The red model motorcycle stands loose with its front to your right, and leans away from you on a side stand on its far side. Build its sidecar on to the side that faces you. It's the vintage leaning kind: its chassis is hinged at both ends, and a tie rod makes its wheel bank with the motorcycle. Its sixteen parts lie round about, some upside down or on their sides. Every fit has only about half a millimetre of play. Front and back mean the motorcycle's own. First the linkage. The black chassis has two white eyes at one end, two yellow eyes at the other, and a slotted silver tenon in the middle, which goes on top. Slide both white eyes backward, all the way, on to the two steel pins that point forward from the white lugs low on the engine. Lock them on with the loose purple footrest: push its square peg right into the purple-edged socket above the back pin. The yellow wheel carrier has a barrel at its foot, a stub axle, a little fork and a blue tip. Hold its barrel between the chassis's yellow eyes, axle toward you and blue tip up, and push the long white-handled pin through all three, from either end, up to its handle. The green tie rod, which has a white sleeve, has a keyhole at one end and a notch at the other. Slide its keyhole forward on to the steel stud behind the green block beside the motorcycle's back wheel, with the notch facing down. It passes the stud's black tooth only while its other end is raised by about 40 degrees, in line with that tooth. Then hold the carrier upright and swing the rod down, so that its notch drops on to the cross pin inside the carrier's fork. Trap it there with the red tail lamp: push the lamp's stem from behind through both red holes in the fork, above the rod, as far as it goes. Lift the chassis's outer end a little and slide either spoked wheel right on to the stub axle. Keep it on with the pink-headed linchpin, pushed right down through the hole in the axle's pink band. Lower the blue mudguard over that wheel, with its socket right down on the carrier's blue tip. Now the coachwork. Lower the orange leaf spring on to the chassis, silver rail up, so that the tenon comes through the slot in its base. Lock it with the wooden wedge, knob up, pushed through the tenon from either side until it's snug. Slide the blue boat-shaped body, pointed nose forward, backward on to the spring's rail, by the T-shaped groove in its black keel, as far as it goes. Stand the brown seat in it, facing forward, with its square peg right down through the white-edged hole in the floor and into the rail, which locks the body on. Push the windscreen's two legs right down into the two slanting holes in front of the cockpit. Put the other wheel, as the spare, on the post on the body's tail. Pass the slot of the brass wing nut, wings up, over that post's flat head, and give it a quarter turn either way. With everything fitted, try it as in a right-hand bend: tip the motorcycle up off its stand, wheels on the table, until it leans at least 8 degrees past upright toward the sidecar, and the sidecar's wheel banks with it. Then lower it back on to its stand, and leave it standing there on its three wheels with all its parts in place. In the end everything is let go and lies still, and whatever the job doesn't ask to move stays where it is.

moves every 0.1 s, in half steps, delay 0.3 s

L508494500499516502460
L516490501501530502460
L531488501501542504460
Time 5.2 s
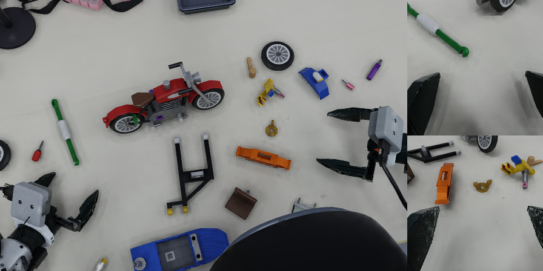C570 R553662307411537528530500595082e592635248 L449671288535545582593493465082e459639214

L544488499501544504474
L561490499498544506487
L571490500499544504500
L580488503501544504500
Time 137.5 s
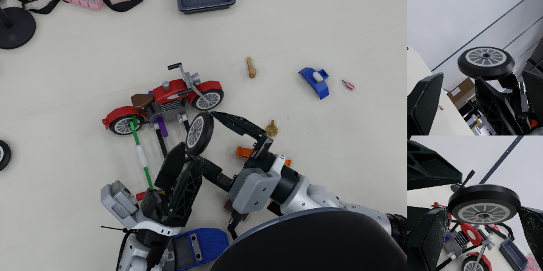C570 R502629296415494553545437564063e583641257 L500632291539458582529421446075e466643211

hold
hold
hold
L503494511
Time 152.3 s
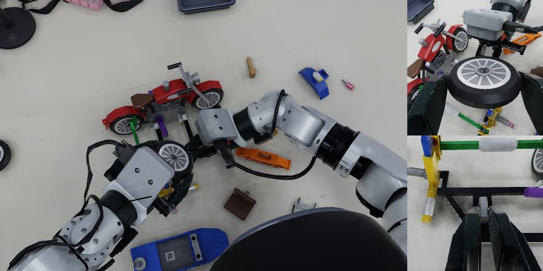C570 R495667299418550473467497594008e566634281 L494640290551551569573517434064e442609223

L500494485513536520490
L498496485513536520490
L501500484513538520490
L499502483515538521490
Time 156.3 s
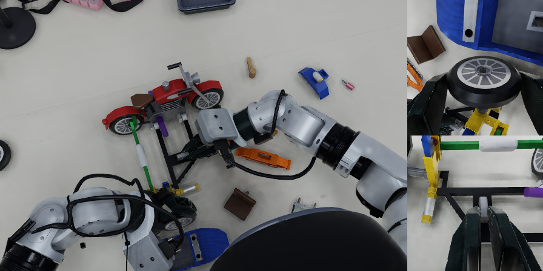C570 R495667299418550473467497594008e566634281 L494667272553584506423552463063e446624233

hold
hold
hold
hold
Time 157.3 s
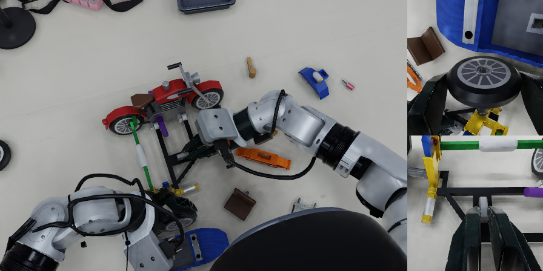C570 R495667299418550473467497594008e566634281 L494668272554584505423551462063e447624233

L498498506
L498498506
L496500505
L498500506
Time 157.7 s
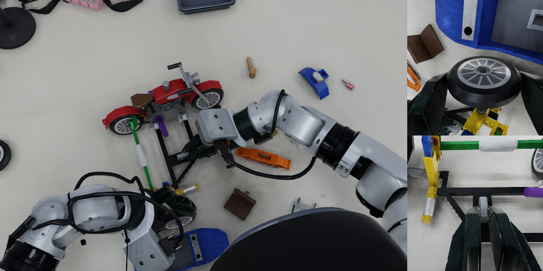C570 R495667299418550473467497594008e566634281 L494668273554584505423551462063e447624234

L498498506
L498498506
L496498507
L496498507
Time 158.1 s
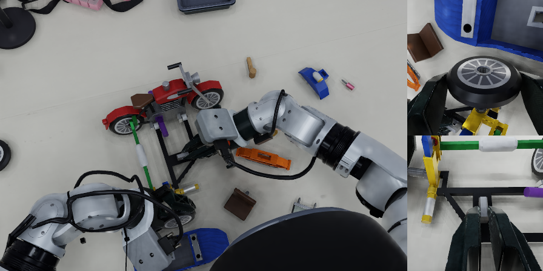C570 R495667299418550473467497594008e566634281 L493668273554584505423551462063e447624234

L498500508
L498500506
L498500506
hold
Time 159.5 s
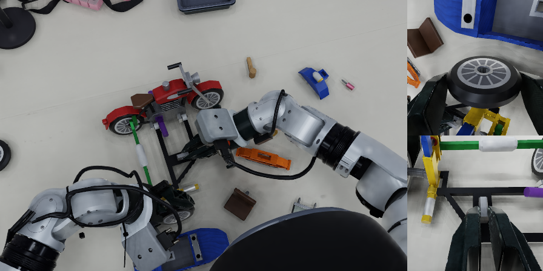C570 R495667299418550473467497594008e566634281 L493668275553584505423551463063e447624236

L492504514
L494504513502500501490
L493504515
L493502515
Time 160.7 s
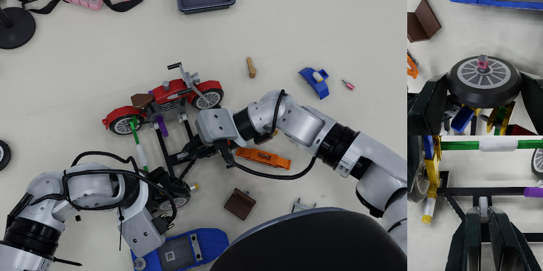C570 R495667299418550473467497594009e566634281 L491669281554584506422552465065e449625240

hold
hold
hold
hold
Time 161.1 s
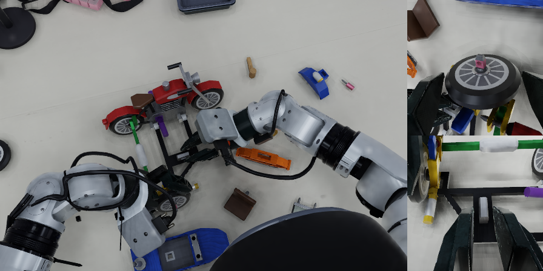C570 R495667299418550473467497594018e566634281 L491669281553584507422552464073e449625240

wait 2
R524486509500500500505 L484474497
R549470517502500501505 L468448497
R542472515 L476456495
R527478508499516502500 L497478495
R524484509498532501500 L506496495
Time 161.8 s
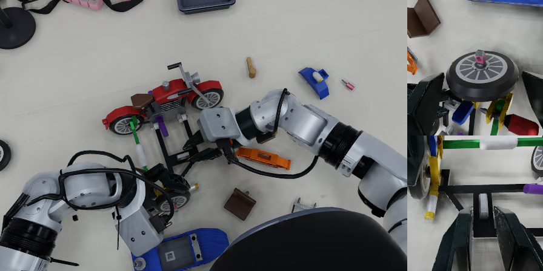C570 R497667300418551473467497594020e568633281 L489667281553585507422551463073e448623240

R550488521498542501500
R561486525501540504500
R557488527501532502500
R557488527501526502500
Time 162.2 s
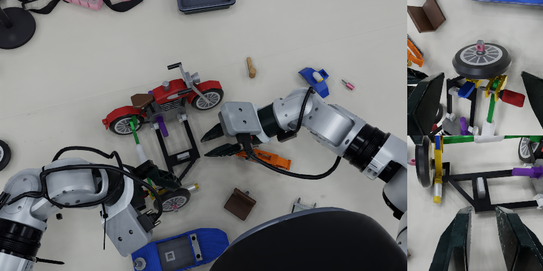C570 R504664302416551482477498597022e576632278 L487662281553584507423552463073e446620239

R564492530501526502500
R578496532501528502500
R551492524503518503500
R551492526504518501500
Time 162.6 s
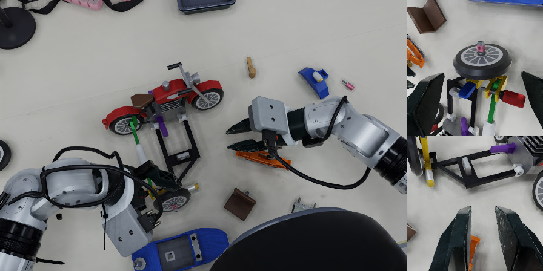C570 R515664306414551497496499600022e584630272 L487662280553584507423552464073e446620239

R564498530502520501500
R583502535502526501500
R557498527502518501500
R557498525502518501500
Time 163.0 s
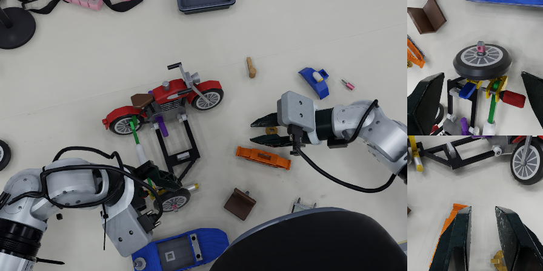C570 R525664309414550508508499600022e589628268 L487662280553584507423552464073e446620239

R567500528502520501500
R586504532501524498500
R560500524502516499500
R561500525502518499500
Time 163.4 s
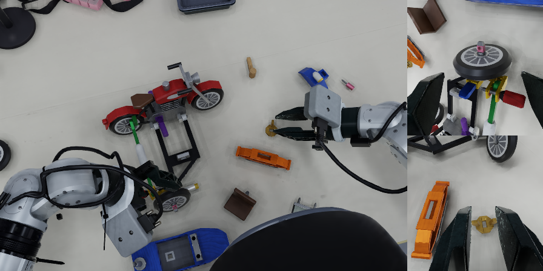C570 R536664313415550518520499598022e592627265 L487662280553584507423552464073e446620239

R569504527500520500500
R586506532500524500500
R563504525501518498500
R564506523501520498500
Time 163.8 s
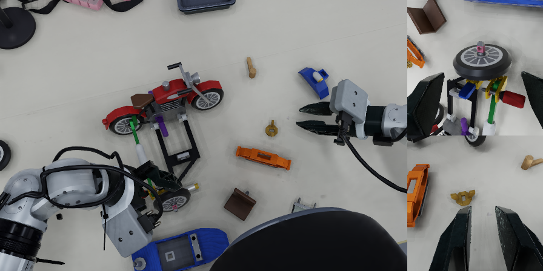C570 R546665317417550527530499595022e594626262 L487662280553584507423552464073e446620239

R572508526498524499500
R584510532498528499500
R563506521499520498500
R556506521501520498500
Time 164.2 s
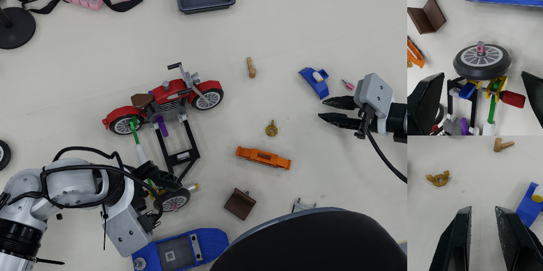C570 R557666322421550536540499591022e594626262 L487662280553584507423552464073e446620239

R552506520501522498500
R556508523501524498500
R547506516499520498500
R542506515499518498500
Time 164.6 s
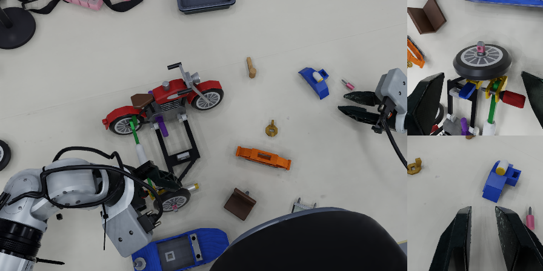C570 R566667326426550545551500586022e594626263 L487662280553584507423552464073e446620239

R531502509499512498500
R524504509498512499500
R522506511498514499500
R524508511499516498500
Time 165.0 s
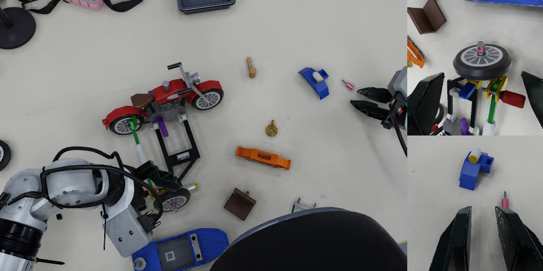C570 R572668329431550552560500580022e593627263 L487662280553584507423552464073e446620239

R524508511499516498500
R524508511499516498500
R520508510499514498500
R517504505499510498500
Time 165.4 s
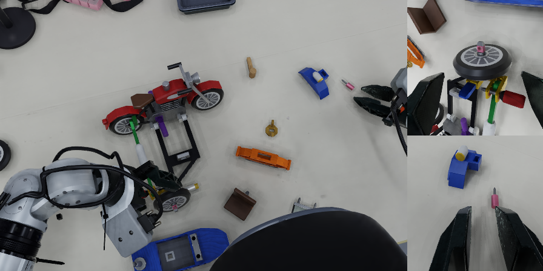C570 R574669331434550556565500576022e592627264 L487662280553584507423552464073e446620239

R514502502499506498500
R513500500
R511500499
R511500499
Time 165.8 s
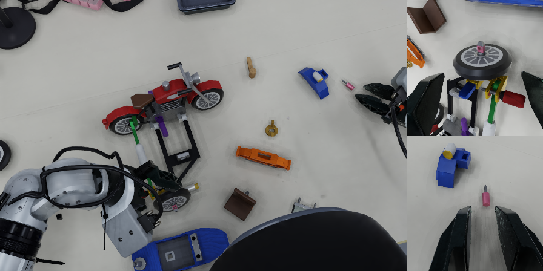C570 R576670333437550560569500572022e592628264 L487662280553584507423552464073e446620239

R509500498
R506500500
R504500499
hold
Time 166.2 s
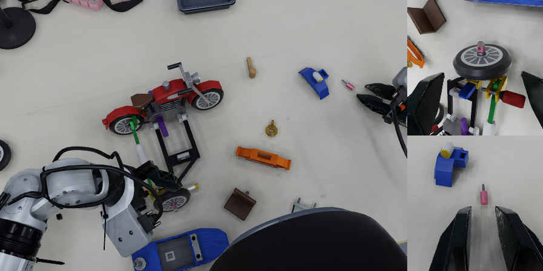C570 R576670333438551560570500572022e592628264 L487662280553584507423552464073e446620239

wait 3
R494506507
R488512513
R485516514
R491518503
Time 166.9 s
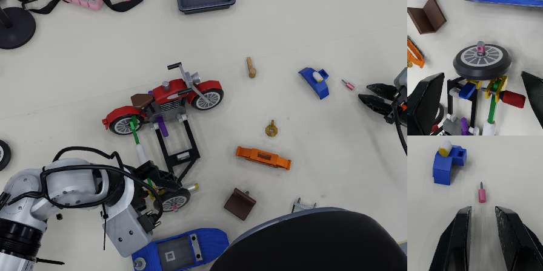C570 R577670333439551560570500571022e592628264 L487662280553584507423552464073e446620239

R491516502499496498500
R488516505
R484518506
R486518504
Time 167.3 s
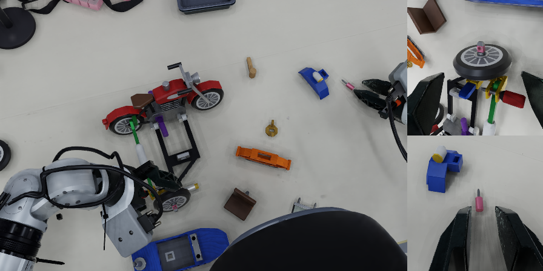C570 R575671335439550562571500570022e590629266 L487662280553584507423552464073e446620239

R487516502496494499500
R489512501498494499500
R493512496
R495510494
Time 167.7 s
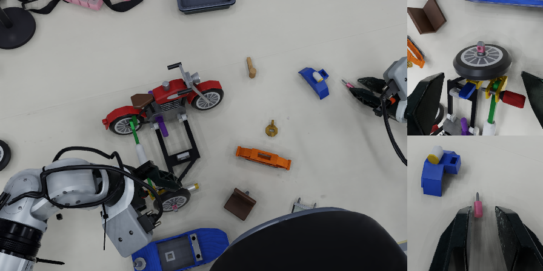C570 R574672337439549562571500571022e588630269 L487662280553584507423552464073e446620239

R493508496
R493508496
R491506495
R493504496
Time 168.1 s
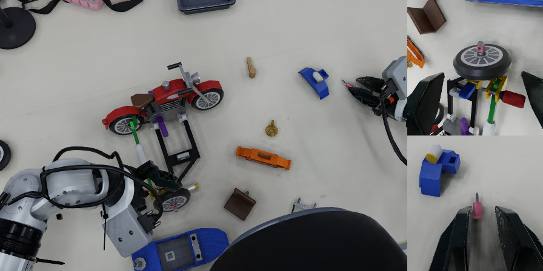C570 R574673338438549561570500571022e586630270 L487662280553584507423552464073e446620239

R494502498
hold
hold
hold
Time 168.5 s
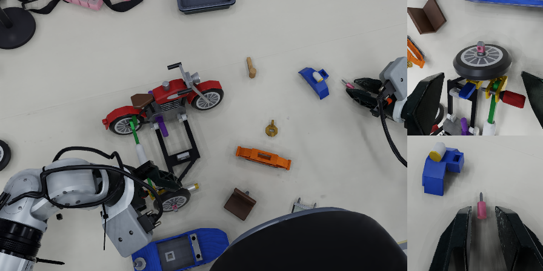C570 R573674337437550560569500572022e586630270 L487662280553584507423552464073e446620239

R500500500498500499477
R500500500498500499477
R500500500500500500490
R502498501500500500493
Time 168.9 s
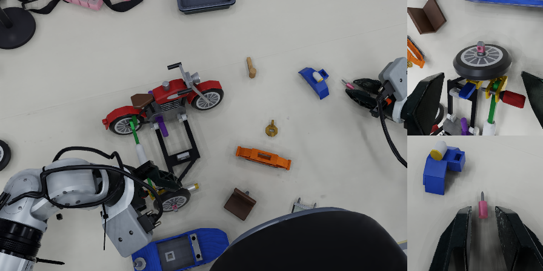C570 R573674337437550559569500573015e586630270 L487662280553584507423552464073e446620239

R502498501500500500493
R502500501500500500493
hold
hold
hold
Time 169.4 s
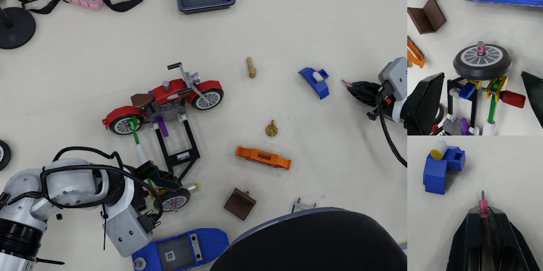C570 R573674337437551559569501572007e586630270 L487662280553584507423552464073e446620239

hold
R498478499 L497496495499498498500
R498458501 L495490490499496498500
R495444482504496499493 L490480478496492493500
R494440465507490496493 L490472472493488488500
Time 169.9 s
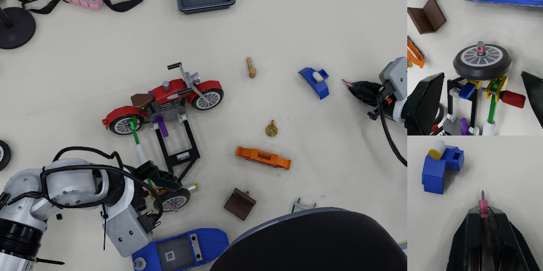C570 R573674337437551559569500573007e587630270 L487662280553584507423552464073e446620238

R487452461512478489493 L481462459489482480500
R475454478519470487493 L475452453489476474500
R475466484522468482494 L472454454488474471500
R482474478521466477493 L474460463488474469500
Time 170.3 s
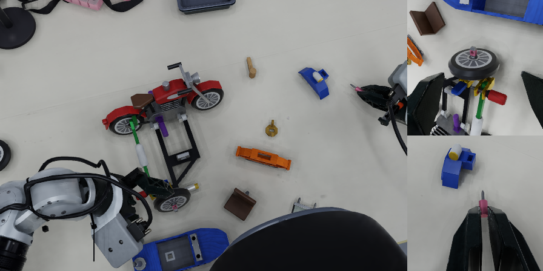C570 R574668331437555556565497576007e594625263 L484660276556583507427553457073e444616233

R476476474520464477493 L478472475488472469500
R475476474520464477493 L476482482486470471500
R471478472520464477493 L482496497486470471500
R469478472520466477493 L488508507486470471500
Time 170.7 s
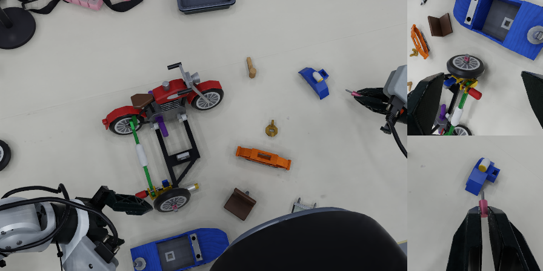C570 R570663326433557548547482586007e597621260 L478653267567574510444558441073e442609224

R466476473521464477493 L500524521483470472500
R464476473521464477493 L509534532483470474500
R461478471521464477493 L514538538485476481500
R459478469520466477493 L514536536489482488500
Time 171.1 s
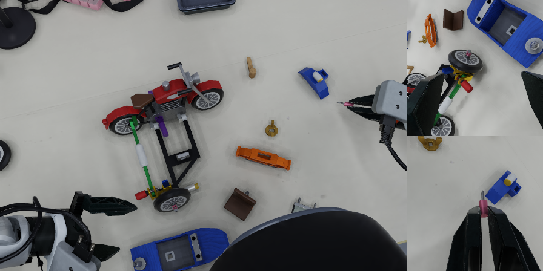C570 R565661320432563538523468592007e599616259 L476653267576562517465561429073e442610222

R455478470521466477493 L508524523495490496500
R455480470520466477493 L500514508
R455482470520466477493 L496508501
R453482469520466477493 L498504499
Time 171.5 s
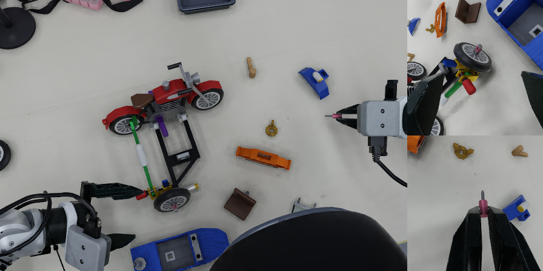C570 R558658314434569530496458591007e600610258 L479658273581554523482559422073e443617225

R451484469520466477493 L498504499
R451484469520466477493
R451486469520466477493
R452492465518466476493
